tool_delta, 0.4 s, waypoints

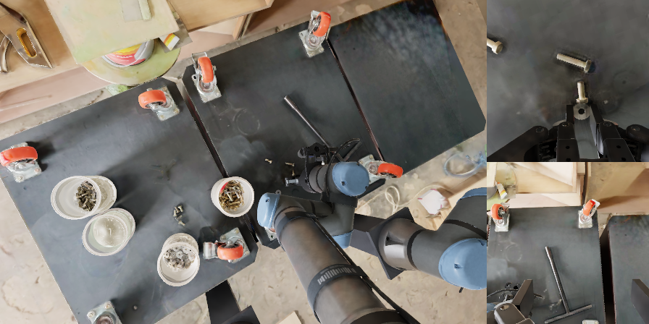R 533 268 168, -24 86 44, 90 3 44, 88. L 358 816 3, 0 100 0, 99 0 11, 18. Camera 829, 22 97 7, 98 -22 0

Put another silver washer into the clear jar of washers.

L499499478500500500483
